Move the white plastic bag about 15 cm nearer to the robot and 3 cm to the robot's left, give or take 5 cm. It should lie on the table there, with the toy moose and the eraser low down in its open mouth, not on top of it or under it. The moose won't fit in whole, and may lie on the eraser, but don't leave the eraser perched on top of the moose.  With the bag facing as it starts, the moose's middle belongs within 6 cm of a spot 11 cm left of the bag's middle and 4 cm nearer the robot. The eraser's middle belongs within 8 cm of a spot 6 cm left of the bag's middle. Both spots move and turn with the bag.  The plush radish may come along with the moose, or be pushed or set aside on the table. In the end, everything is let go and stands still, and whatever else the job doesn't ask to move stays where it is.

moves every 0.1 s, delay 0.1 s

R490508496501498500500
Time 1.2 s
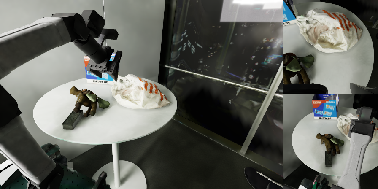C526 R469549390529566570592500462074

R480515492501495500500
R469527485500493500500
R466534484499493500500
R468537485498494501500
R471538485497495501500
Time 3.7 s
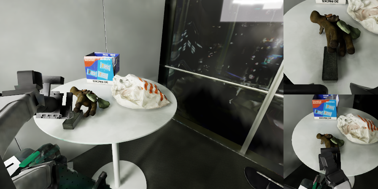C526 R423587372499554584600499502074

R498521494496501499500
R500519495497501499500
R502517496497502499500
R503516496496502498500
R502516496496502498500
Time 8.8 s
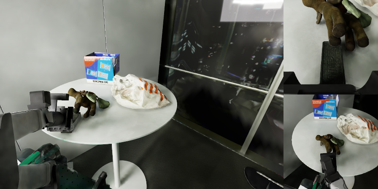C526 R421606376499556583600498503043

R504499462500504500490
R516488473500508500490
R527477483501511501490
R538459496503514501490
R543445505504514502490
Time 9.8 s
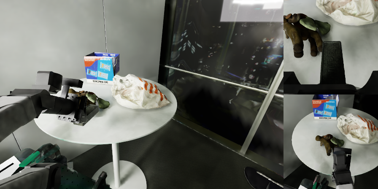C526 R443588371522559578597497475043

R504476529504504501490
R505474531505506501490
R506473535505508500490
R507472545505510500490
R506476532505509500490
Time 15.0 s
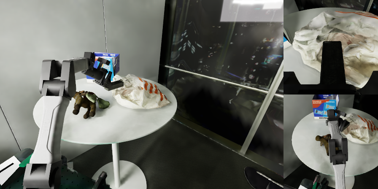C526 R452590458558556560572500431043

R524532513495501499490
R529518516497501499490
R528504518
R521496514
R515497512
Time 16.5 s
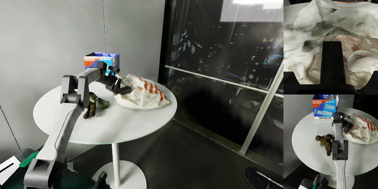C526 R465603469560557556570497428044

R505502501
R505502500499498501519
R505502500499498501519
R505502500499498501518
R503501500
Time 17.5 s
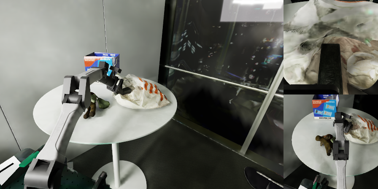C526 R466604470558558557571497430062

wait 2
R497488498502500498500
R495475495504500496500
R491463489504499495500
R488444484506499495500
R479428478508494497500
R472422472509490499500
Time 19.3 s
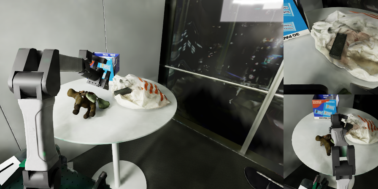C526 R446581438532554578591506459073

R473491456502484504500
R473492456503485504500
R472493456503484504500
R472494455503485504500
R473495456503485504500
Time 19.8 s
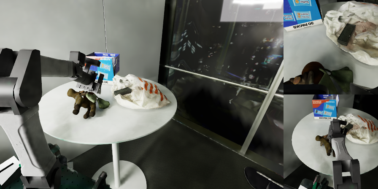C526 R438581421515555582596512475073

R474497457503485503500
R476498460503486503500
R478499465503487503500
R481500470502489503500
R486500478502492502500
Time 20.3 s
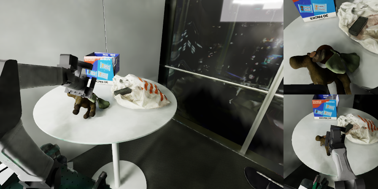C526 R431580409501553585598516489073

R488501481501493501500
R489502481501494501500
R490502481501495501500
R491502482501495501500
R492502483501496501500
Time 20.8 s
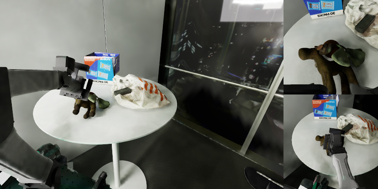C526 R428580403494552585598518496073

R492503483500496501500
R492503484500496501500
R493503484500496501500
R494503486500497500500
R495503489
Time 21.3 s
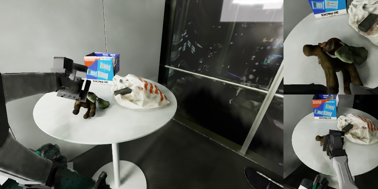C526 R426580400490551586598519500073

R496503491
R497504491
R498504491
R497504491
R498502493
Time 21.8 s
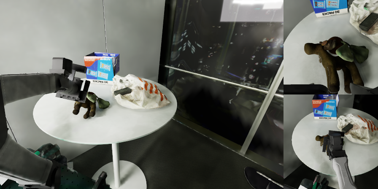C526 R426581399490551585598519501073

R499501496
R500501498
hold
hold
hold
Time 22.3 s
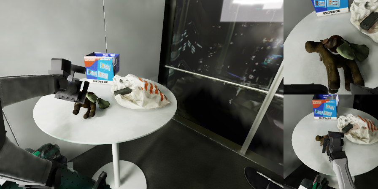C526 R425581398489551585598519501073

hold
R499508509500498500500
R498515517500496500500
R498515516499496500500
R498521515497496500500
R499519516498497500500
R501518517499497500500
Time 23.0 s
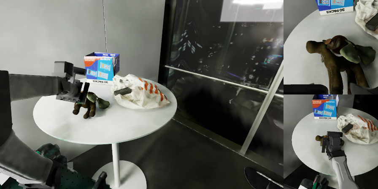C526 R423585404484550585598519507073

R502519514
R503516512
R504515510
R504512508
R505512507
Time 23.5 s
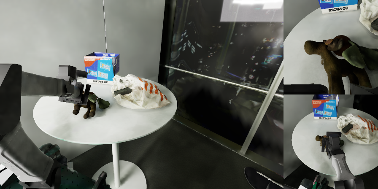C526 R422589407482550585598519509073

R505512508
R505513509
R505514508
R505512507
R505510505
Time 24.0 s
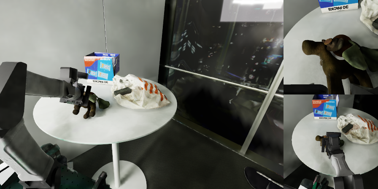C526 R422592409482550585598519510073

R505507505
R505507504
R505507504
R505507504
R504506503
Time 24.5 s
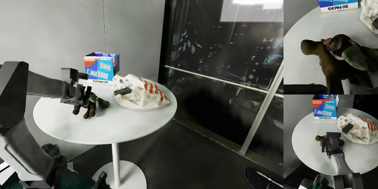C526 R422593409482550584598519509073

R503503502499501500460
R502500501500500500460
R501499501500500500460
R500498501500500500463
R500499501500500500474
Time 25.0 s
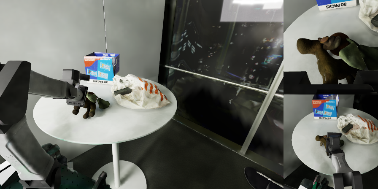C526 R423594410483552584598519508022

R500499501500500500477
R500498501501500500478
R500498501501500500478
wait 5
R492498490
R485497479
R479496467
R474494461
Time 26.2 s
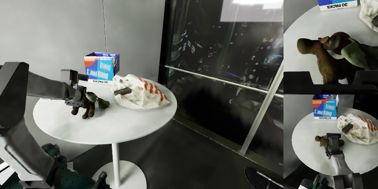C526 R420594405481551584598518510021

R480479467499502499490
R487465476500503498490
R496444491501503497490
R501426503504502496490
R513420523507500495490
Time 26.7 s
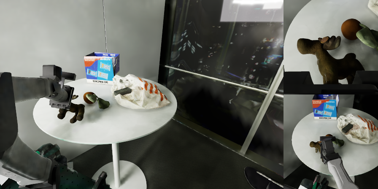C526 R414584394483560578598515510021

R522429534507498494490
R529460537503498493490
R529483533500496493490
R525492530499494494490
R514491520500494496490
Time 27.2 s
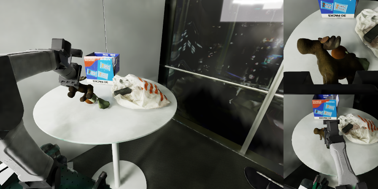C526 R425569407488558581599508509021

R514488521502494497490
R517487524502495497490
R524488531501496496490
R516491521501496497490
R515492522501496497490
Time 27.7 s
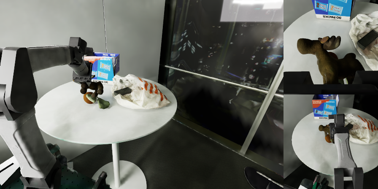C526 R435569419488561579599503512021

R518491525501495497490
R524490533502496496490
R517492522501497497490
R516495521501496497490
R518495524501496497490
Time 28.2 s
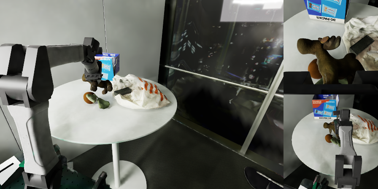C526 R443570428488563577599500515021

R525495532501496496490
R518497522501497497490
R516499522501496497490
R515498522501496497490
R517496525502496497490
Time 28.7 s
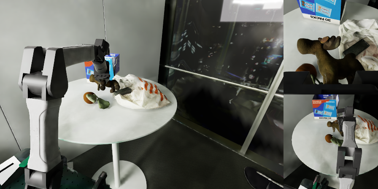C526 R452572439488564576598497518021

R517499520501497497490
R511498513501498498490
R507496511501498498490
R506495511
R506495511
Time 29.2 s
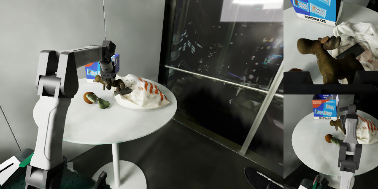C526 R457574445489564576598494519021

R507497509501499499490
R506498508
R505497508500498499490
R505496508
R505496508
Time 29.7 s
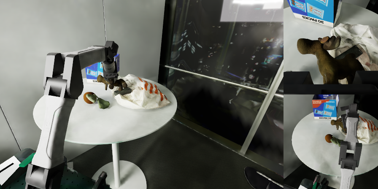C526 R459575448489565575598493520021

R503495505
R501495503
R500494502
R499494502
R499495501
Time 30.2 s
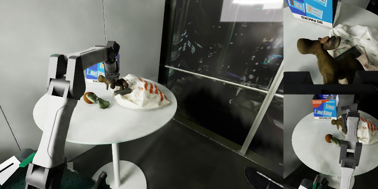C526 R461575449489565575598492521021

R499496501
R499496501
R500497501
hold
hold
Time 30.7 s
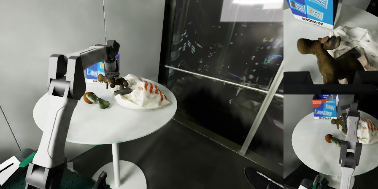C526 R460574450488564576597492521021

hold
hold
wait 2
R505507507499499499490
R509513512499498499490
R508514512
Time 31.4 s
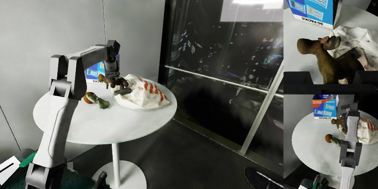C526 R462575452488564576597492522021

R507517509498498500490
R505513508
R503508508500497500490
R502507506
R501507504
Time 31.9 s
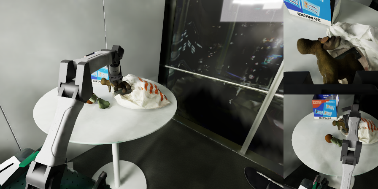C526 R464581455487567573597493524021

R501507503
R500509502
R500513500
R499517498
R499514496
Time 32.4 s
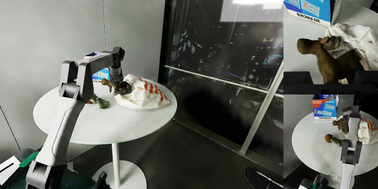C526 R465584456486566574597493525021

R499507497
R499504497
R499503497
R499502497
R499500496500500500529
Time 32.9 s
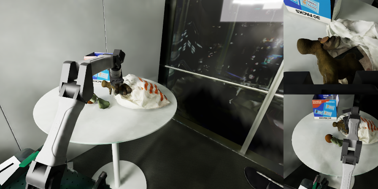C526 R465586456486566573597493525021

R499496497500500500529
R499495497500500499526
R499492498501500499505
R499492498
R499493498
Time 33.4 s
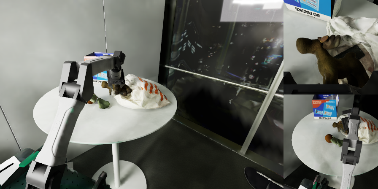C526 R465588456485567573596493525048

R499495499
R499498499
hold
R499503500
R500502500
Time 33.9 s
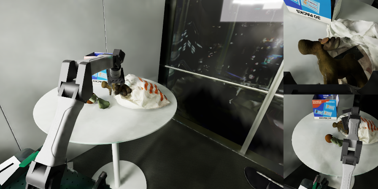C526 R465586455486566574596493525048

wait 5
R501487498
R501472494
R508455502505503500491
R516449511511506500491
R527470519513512502500
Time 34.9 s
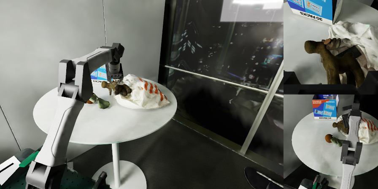C526 R464570453487563577597490524038

R535497522511517505500
R539511523509520507500
R538512519509521509500
R538505521511522508500
R538507519511522509500
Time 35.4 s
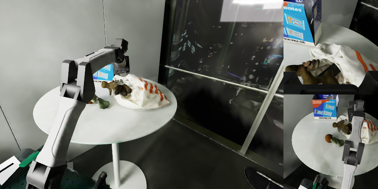C526 R476567462501547588599490504040

R539507520513522509500
R540514520512522509500
R539521519510522510500
R540525521510521510500
R535540520506518510500
